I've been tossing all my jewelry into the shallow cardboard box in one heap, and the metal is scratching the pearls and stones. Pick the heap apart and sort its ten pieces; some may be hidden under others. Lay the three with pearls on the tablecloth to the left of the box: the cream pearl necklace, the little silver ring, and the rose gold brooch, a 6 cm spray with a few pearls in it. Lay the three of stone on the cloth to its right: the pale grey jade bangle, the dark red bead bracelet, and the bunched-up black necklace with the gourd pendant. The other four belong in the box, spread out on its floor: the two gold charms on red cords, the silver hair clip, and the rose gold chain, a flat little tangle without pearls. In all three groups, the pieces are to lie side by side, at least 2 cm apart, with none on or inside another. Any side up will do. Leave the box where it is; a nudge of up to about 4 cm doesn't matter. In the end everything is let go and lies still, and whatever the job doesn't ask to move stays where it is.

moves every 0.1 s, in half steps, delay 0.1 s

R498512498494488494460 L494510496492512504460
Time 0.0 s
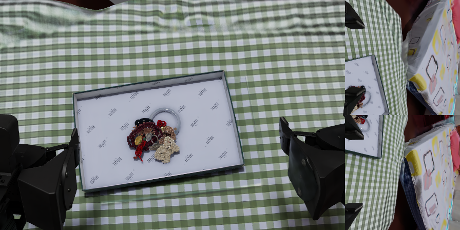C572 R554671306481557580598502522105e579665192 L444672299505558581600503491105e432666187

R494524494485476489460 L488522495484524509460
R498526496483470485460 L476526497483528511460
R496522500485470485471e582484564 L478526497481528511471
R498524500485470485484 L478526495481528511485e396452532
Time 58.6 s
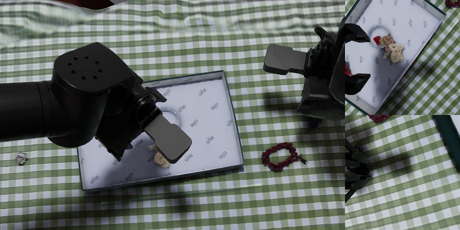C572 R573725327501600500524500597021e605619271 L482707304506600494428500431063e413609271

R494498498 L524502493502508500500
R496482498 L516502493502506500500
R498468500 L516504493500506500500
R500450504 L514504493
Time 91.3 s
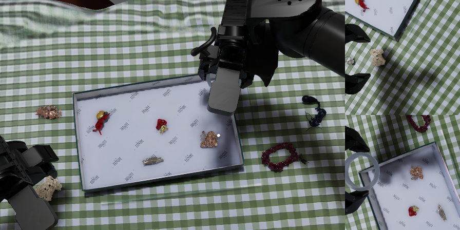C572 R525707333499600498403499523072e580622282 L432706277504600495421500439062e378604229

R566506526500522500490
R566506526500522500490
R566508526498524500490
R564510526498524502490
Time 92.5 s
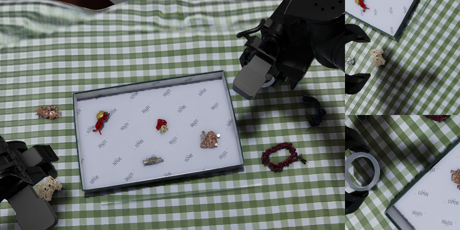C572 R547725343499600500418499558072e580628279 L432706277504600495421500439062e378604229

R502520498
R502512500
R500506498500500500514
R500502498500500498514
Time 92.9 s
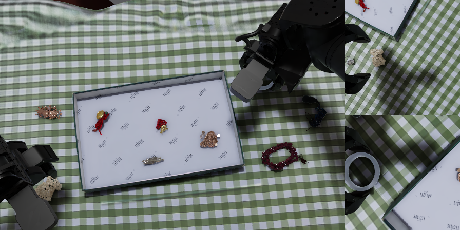C572 R547728342499600500420499559072e577630279 L432706277504600495421500439062e378604230

R502500498500500498513 L495488524498500500540
R504498500500500500505 L493476548498500500540
R504484500 L490466569502500500533
R504470500 L490468567502500500514
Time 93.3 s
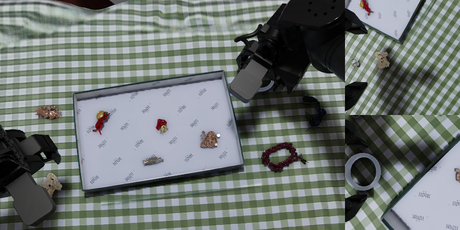C572 R547728342500600500419500559085e579629279 L432703283505600494420500439096e380603233

R500446502 L488468565
R500430502 L487470563
R498446506 L492480542
R500448498500500502520 L494482536
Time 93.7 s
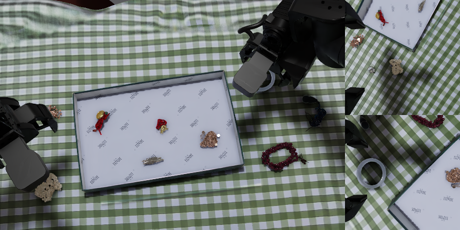C572 R548718342500600500419500559085e587626278 L430697295505600494420500440105e382601239

R503438488496500502520e541488488 L494480538
R503430490498500504515e543486488 L493478546
R503434484498500506505 L490478545
R507438474496500504500 L490478543e511504519
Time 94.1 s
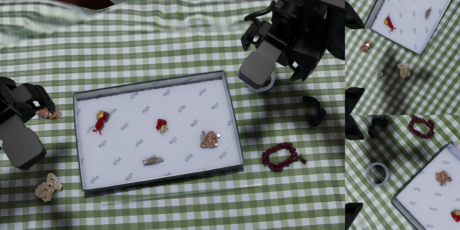C572 R548706339498600497419500559105e594623276 L429693302505600494420500440105e384599243

R509440475 L492480540e511506519
R505460486 L497488526
R503468488498500502500 L497490520
R503470486 L497490520
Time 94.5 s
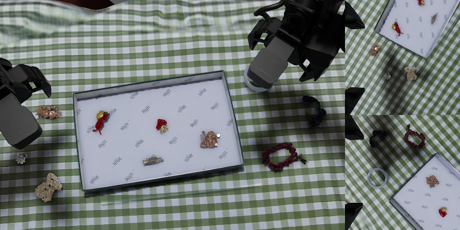C572 R549696335496600496419500559105e601620274 L428690309505600494420500439105e386600246

R505470490 L497490520
R503474490498500502500 L497492516
R504480492 L497494514
R504484496 L497494512
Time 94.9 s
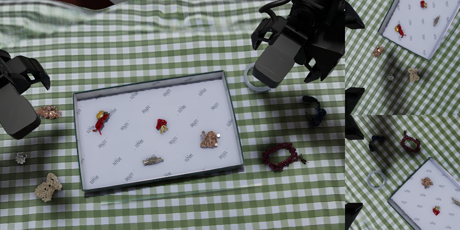C572 R549691332495600494419500559105e604618272 L428689312505600494420500439105e387599248

R504486496 L497494510
R504488496 L498494508
R504488496 L500494508
R504488496 L498494508
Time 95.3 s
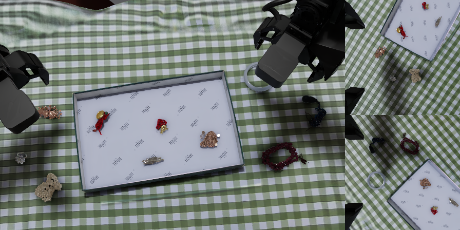C572 R550688331495600494419500559105e606617272 L427688314505600494420500439105e388599249

R502490498 L498496508
R502494500 L498498504
hold
hold
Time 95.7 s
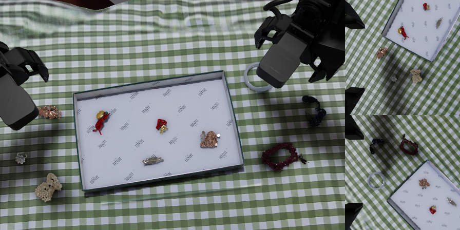C572 R550687331495600494419500559105e606616271 L427687315505600494420500439105e388599250

hold
hold
hold
hold
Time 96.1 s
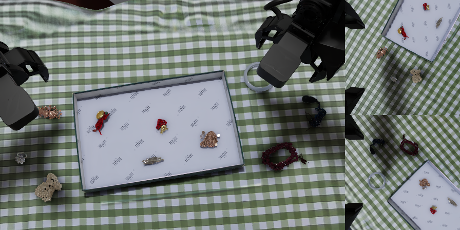C572 R550687331495600494419500559105e606616271 L427687315505600494420500439105e388599250

hold
hold
hold
hold
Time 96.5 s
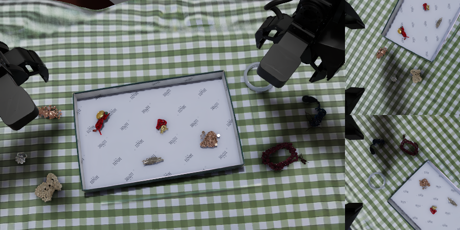C572 R550687331495600494419500559105e606616271 L427687315505600494420500439105e388599250

hold
hold
hold
hold
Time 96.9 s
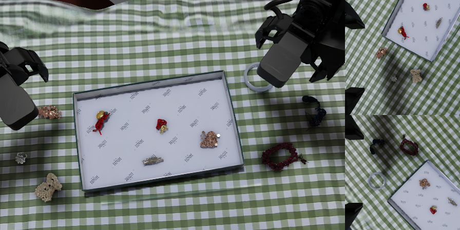C572 R550687331495600494419500559105e606616271 L427687315505600494420500439105e388599250

done
